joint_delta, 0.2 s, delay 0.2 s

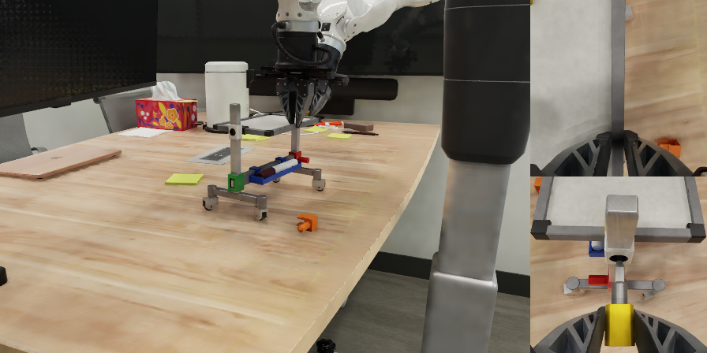R joints 17 -28 -33 -122 62 32 24, 341 -74 161, 10 53 -84, 99 -16 2, 18. L joints -47 -67 57 -122 -74 36 -30, 309 107 173, 0 0 -100, -99 16 0, 8. Camera 28 880 294, 39 -88 -27, -91 -40 0

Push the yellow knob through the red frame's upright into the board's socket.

R494481508502517506484482 L500500500500500500500492
